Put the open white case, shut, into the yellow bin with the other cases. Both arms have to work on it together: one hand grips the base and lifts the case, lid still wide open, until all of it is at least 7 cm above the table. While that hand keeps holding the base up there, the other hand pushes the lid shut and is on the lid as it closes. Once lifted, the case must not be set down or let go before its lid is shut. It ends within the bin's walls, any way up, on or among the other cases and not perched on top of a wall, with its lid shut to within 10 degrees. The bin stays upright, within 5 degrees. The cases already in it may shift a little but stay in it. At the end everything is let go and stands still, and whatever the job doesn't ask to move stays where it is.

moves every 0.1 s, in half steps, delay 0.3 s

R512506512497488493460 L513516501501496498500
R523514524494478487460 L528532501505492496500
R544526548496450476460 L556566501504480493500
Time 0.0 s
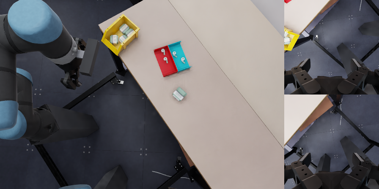C580 R516649191498600502481501402085 L450650294499600498481498402085

R554534561499432471460 L574588501501470494500
R561540573506412464460 L593606501500460493500
R559542571509408463460 L600606498500456493500
R556540569517402464471 L605606494501452491500
R554540568521400466486 L606604492502448489500
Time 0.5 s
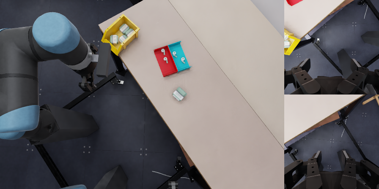C580 R525653199514599502514500401036 L461662294503600500495500400085

R551538566528400470500 L608598488502446489500
R551538566530400474500 L610594490504446490500
R549536565536400482500 L614590485505448491500
R549536565539400486500 L619586486505448491500
R548536564542402493499 L625578480505452491500
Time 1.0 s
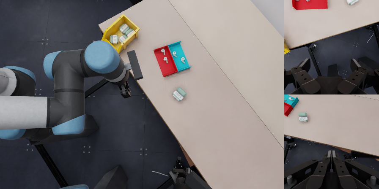C580 R539661216527588539583500445001 L488686293512599504538500407085

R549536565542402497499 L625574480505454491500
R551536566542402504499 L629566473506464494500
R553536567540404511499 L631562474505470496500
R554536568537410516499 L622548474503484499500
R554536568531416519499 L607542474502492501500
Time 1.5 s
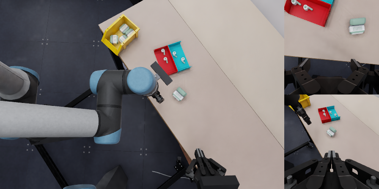C580 R550669231485568572598500520001 L516703289516598514569499427085

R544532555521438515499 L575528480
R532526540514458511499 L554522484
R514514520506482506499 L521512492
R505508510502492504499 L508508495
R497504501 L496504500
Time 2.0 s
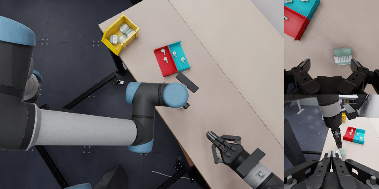C580 R561675244439548563572500570001 L538710284515597516574500433085

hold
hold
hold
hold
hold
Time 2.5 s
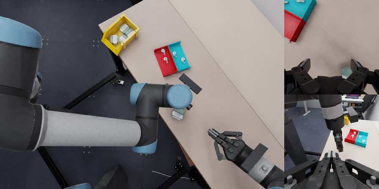C580 R562676246436547561569500572001 L539711284515597516574500433085

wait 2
L499502483500496500500
L500502465500492500500
L502500431500480500500
L504498413500470500500
L505496404500466500500
L505494412501468498500
L505496435501478498500
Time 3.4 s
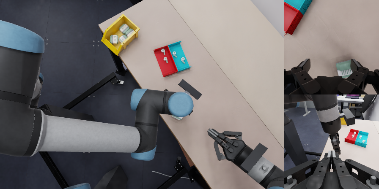C580 R562676246436547561569500572001 L539712274512598518580501441085

L503498453501486498500
L504498479
L504498490
L503498499
hold
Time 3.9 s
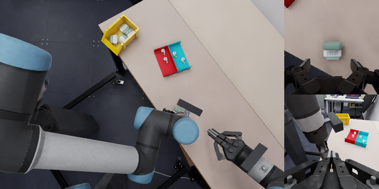C580 R562676246436547561569500572001 L539711260510597521589501454085

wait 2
L506524506498498499485
L508548510498496499485
L509570515500496500486
L507572516
L503556514
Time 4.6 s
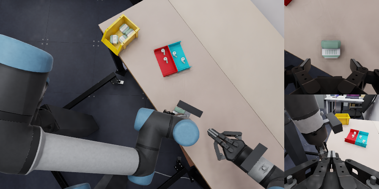C580 R562676246436547561569500572001 L540715260510597520589500455070

L501538510
L500516504
L498510503
L498502503
L498502503
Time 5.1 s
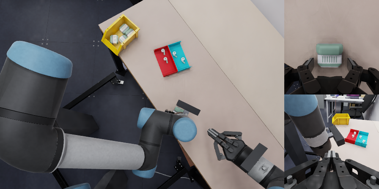C580 R562676246436547561569500572001 L542725262510597521590500456070

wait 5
L498500499499500502460
L498500499499500502460
L500500500500500500460
L502500501500500500460
L499484502500500500460
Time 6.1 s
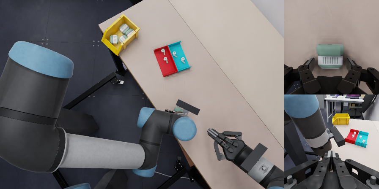C580 R562676246436547561569500572001 L541726263509597520590501456052

L498468503500500500460
L492446516505522496460
L488434530510542492490
R495502509 L485432540516576486490
R489504519 L488440542519590481490
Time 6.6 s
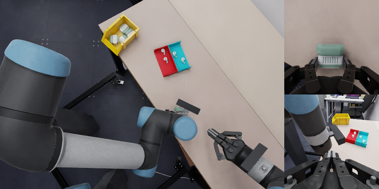C580 R562676246436547561569500572001 L541722263510597521589501454050

R476508535 L487450541517604475490
R471510548 L487454541514604473490
R460512565 L485458540509604470490
R454514575 L486460538507604469490
R449514579 L483460539500604469490
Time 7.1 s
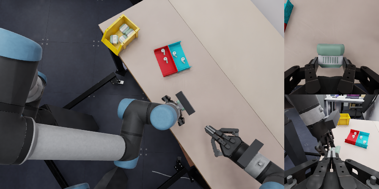C580 R559678249436547561569501572001 L538711271534592518547500412050

R451514580 L480460540497604470490
R457510570 L478464543491598473490
R464508560 L478468543490590475490
R475506541 L483472536490568482490
R483504532 L487478529491548488490
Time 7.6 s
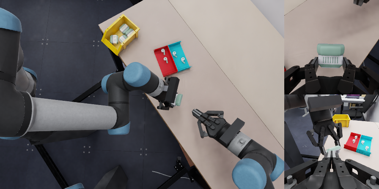C580 R549682266436547561569501572001 L534703280555581480467499406050

R492500516 L493488515496522495490
R498498508 L500494507498508499490
hold
L503496499
hold
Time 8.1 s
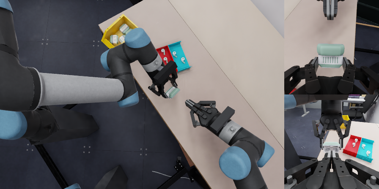C580 R544684274436547561569501572001 L530699287549574453431500428050

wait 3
R485494512
R470492526
R450492544
R444494553
R446502549
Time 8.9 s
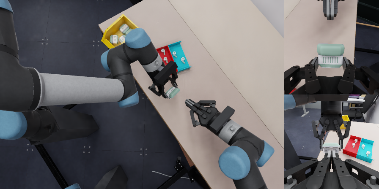C580 R542683276436547561569501572001 L530699287549574453431499428050

R456510541
R471516524
R481514516
R495514501
R500514496
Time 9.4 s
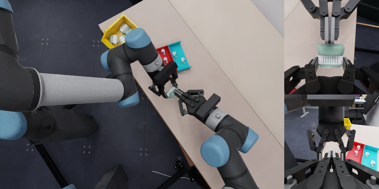C580 R532684285436547561569500572001 L530699287549574453431499428050

R510512487
R515510483
R519514481
R519516481
R515522483
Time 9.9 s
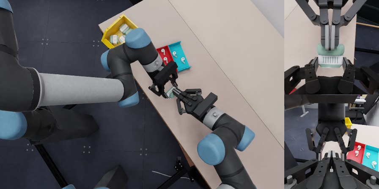C580 R532686285436547561569500572001 L530699287549574453431499428050

R513524487
R508526491
R506526494
R501522498
R497518501
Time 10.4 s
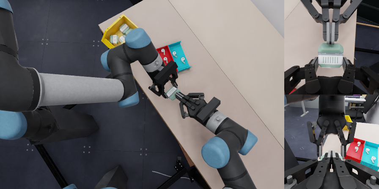C580 R535689282436547561569500572001 L530699287549574453431499428050

R496514500
R495512501
R496510500
R496508500
R496508500
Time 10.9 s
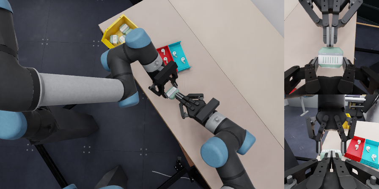C580 R536692282436547561569500572001 L530699287549574453431499427050

R496508500
R496508500
R496508500
R496508500
R496508500
R504502493 L486496515502500501490
R511496486 L473494533503500502490
R527484472 L444492569509500508490
R535476463 L425492592513500513490
R541470460500500500540 L407492614518500520490
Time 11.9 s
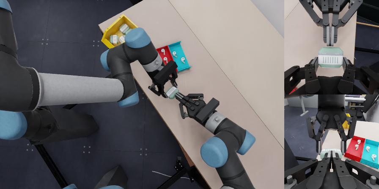C580 R536691281436547561569500572001 L529698289548574454431500427050

R539472463501500498540 L404492619521500522490
R531478472501500498540 L402494623523500524490
R522482479501500498540 L402494623525500525490
R512490488500500500540 L402496623524500526490
R508494495498500499540 L402496623524500526490
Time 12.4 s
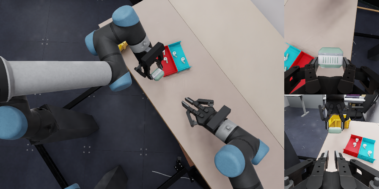C580 R543686274436547561569500572020 L512696309538585463431500428050

R504496498498500499536 L402498623523500524490
R504498498500500500524 L402500623521500522490
R501498498500500500513 L402506623519500519490
L402512623516498517490
L411542607508498510490
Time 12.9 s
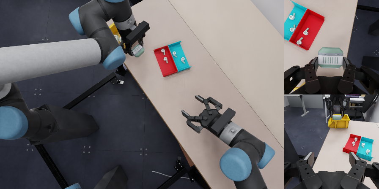C580 R545685272436547561569500572084 L488695339519596482431500428050

L421568595
L451592557
L472598530
L492582505
L492564502
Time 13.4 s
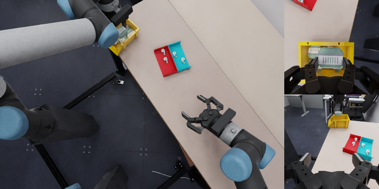C580 R545685272436547561569500572085 L472702360513599488431500427050

L493538500
L494530499
L494518499
L494514499
L494510499
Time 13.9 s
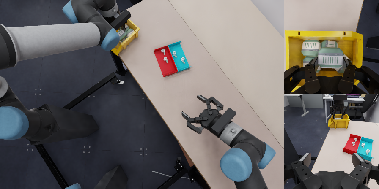C580 R545685272436547561569500572085 L470715363513599489431500427050

L494510499
L496508500
L497504501
hold
hold
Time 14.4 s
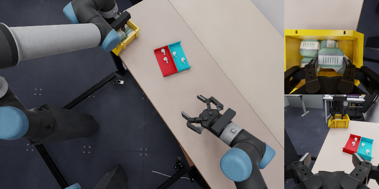C580 R545685272436547561569500572085 L470717362512599488431500427050

hold
L500500500500500500516
L500500500500500500516
L500500500500500500516
L500500500500500500510
L497478501
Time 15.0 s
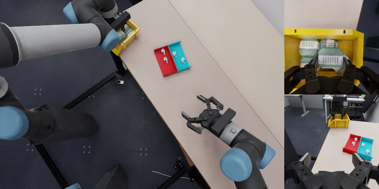C580 R545685272436547561569500572085 L470717363512599488431500427053

L497458501
L493416500
L488390500
L485394498
L484420495
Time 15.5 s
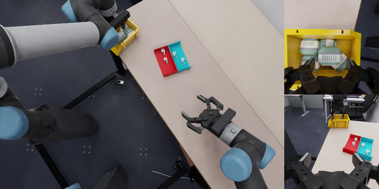C580 R545685272436547561569500572085 L469712362512599487431499427066

L492458498
L497476501
L502492504
L502494501
L502494501
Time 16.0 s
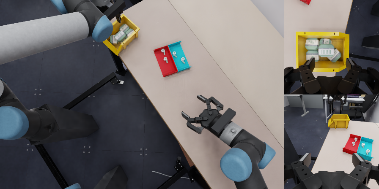C580 R545685272436547561569500572085 L466697362512599488431499427066

L502494501
hold
hold
hold
hold
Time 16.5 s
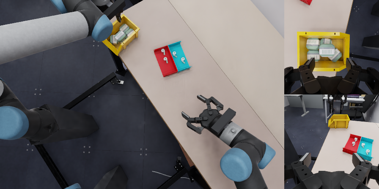C580 R545685272436547561569500572085 L466696362512599488431499427066

hold
hold
hold
hold
hold
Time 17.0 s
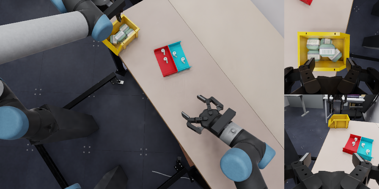C580 R545685272436547561569500572085 L466696362512599488431500427066

hold
hold
hold
hold
hold
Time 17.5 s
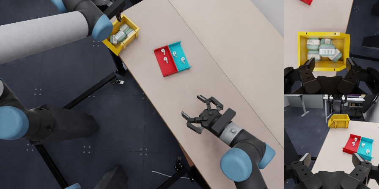C580 R545685272436547561569500572085 L466696362512599488431500427066

done
